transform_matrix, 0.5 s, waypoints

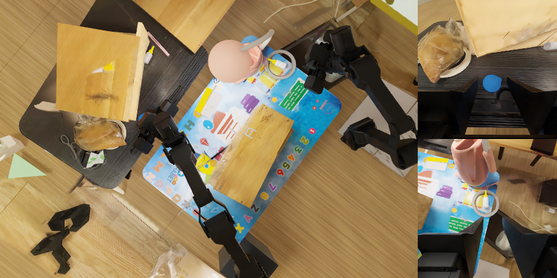R 282 -355 118, 51 13 -85, 28 -96 2, 34. L 587 106 11, 77 6 -63, 7 -100 -2, 53. Camera 338 64 1485, 3 -3 -100, -78 -62 0
right matrix: 0.813 0.276 0.514 0.282 0.246 -0.961 0.127 -0.355 0.528 0.023 -0.849 0.118; gripper: 0.034
left matrix: 0.629 0.066 0.774 0.587 0.028 -0.998 0.062 0.106 0.777 -0.018 -0.630 0.011; gripper: 0.053

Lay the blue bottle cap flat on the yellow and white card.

right matrix: 0.812 0.276 0.514 0.282 0.247 -0.961 0.126 -0.355 0.529 0.024 -0.848 0.118
left matrix: 0.626 0.068 0.777 0.587 0.030 -0.998 0.063 0.107 0.779 -0.016 -0.626 0.010; gripper: 0.030
